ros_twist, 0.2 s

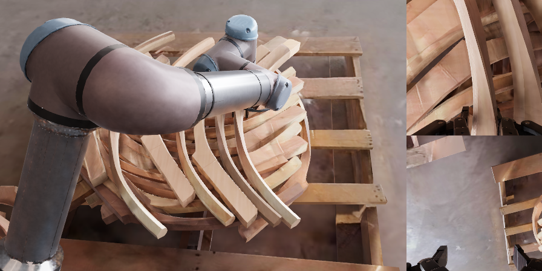R 372 -362 642, 47 0 -88, -2 100 -2, 87. L 703 253 206, 0 0 -100, -24 97 0, 35. Camera 6 13 1077, 53 28 -80, 39 -92 -7

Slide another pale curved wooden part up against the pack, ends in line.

right_twist: {linear: {x: 0.000, y: 0.000, z: 0.000}, angular: {x: 0.00, y: 0.00, z: 0.00}}
right_gripper: {position: 0.087}
left_twist: {linear: {x: 0.001, y: 0.004, z: -0.001}, angular: {x: 0.00, y: 0.00, z: 0.00}}
left_gripper: {position: 0.000}
